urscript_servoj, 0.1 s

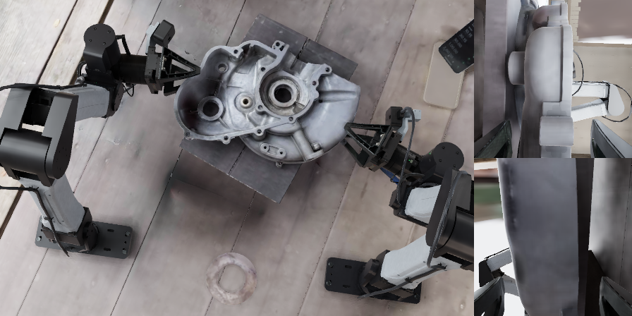R joints -13 107 17 78 -81 80, 285 -204 111, 37 93 -4, -6 -2 -100, 67. L joints -4 114 44 55 83 -77, 350 119 135, 6 -100 -3, 4 -3 100, 56. Camera 57 -12 1066, 15 2 -99, 15 -99 0
servoj([-0.2281, 1.8761, 0.2928, 1.3642, -1.4183, 1.3978]) # right
rq_move(80) # right
servoj([-0.0694, 1.9897, 0.7764, 0.9570, 1.4437, -1.3525]) # left
rq_move(109) # left

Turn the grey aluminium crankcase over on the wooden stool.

servoj([-0.1864, 1.8644, 0.3167, 1.3098, -1.4638, 1.3536]) # right
rq_move(78) # right
servoj([-0.1066, 2.0594, 0.8268, 1.0095, 1.4667, -1.3620]) # left
rq_move(118) # left
